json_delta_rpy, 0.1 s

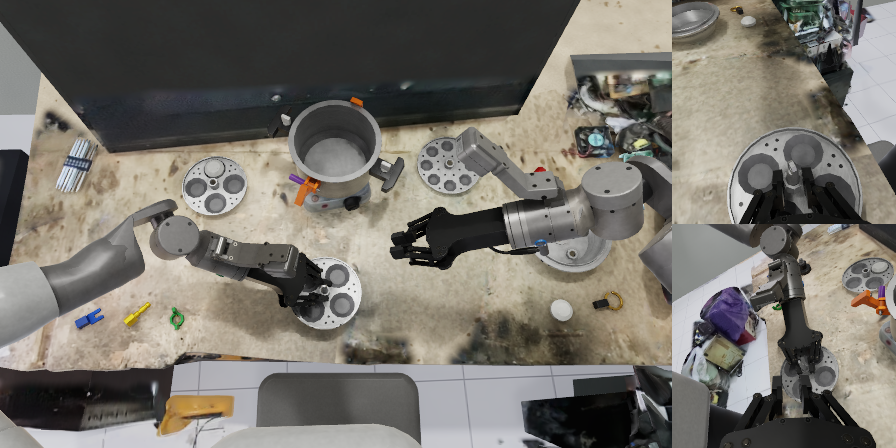R 338 -83 239, -6 90 -43, 90 -14 -41, 16. L 316 22 59, -20 -85 -50, -97 23 0, 18. Camera 146 0 849, 34 0 -94, 0 -100 0

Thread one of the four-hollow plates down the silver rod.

{"right": {"grip": 0.23}, "left": {"position": {"x": -0.1, "y": 0.0, "z": -1.7}, "grip": 0.00}}
